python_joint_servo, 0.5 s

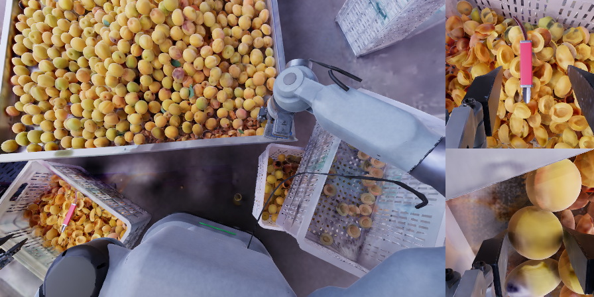R joints -127 -68 84 95 3 30 -57, 469 -56 422, 5 3 -100, -10 99 3, 42. L joints 156 -76 -102 -82 -40 -6 72, -152 638 402, 54 0 -84, 1 -100 0, 50. Camera 209 29 1146, 17 5 -98, 29 -96 0
right.servo_j([-2.217, -1.179, 1.468, 1.658, 0.047, 0.523, -0.987])
right.gripper.move(0.042)
left.servo_j([2.729, -1.321, -1.777, -1.425, -0.700, -0.105, 1.261])
left.gripper.move(0.050)

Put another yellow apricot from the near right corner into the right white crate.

right.servo_j([-2.218, -1.180, 1.468, 1.656, 0.047, 0.525, -0.987])
right.gripper.move(0.034)
